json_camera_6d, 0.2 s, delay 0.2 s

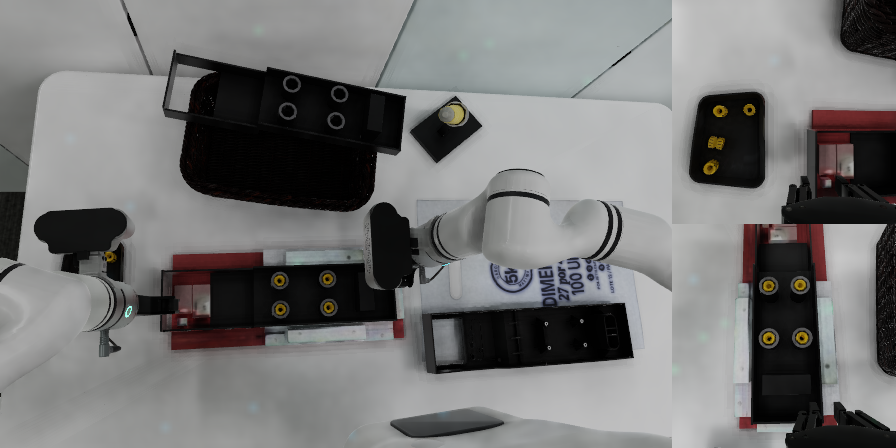R 76 58 796, -31 22 93, -5 -98 21, 16. L -261 121 745, 0 18 98, 100 -6 1, 28. Camera 858, 14 -22 -97
{"right": {"position": [0.076, 0.058, 0.796], "rotation": [-0.951, -0.019, -0.309, -0.049, -0.976, 0.212], "gripper": 0.016}, "left": {"position": [-0.261, 0.121, 0.745], "rotation": [-0.060, -0.982, 0.179, 0.998, -0.058, 0.011], "gripper": 0.028}}

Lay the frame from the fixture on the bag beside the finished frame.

{"right": {"position": [0.073, 0.061, 0.815], "rotation": [-0.951, -0.018, -0.309, -0.050, -0.976, 0.212], "gripper": 0.016}, "left": {"position": [-0.262, 0.112, 0.768], "rotation": [-0.055, -0.982, 0.180, 0.998, -0.055, 0.006], "gripper": 0.028}}
